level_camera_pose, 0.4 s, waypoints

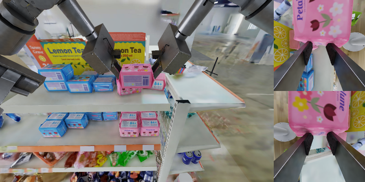R 72 200 448, -36 86 35, 0 -38 93, 31. L -76 200 451, 37 86 35, 2 37 -93, 31. Base. Head 0 33. Camera 732, 0 55 84, 100 0 0
R518550362464586535500462593031 L481550363537586535502537407031 B500500500 E500500

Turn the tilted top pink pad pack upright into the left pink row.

R518550362464586535500462593030 L481550363537586535502537407030 B481505500
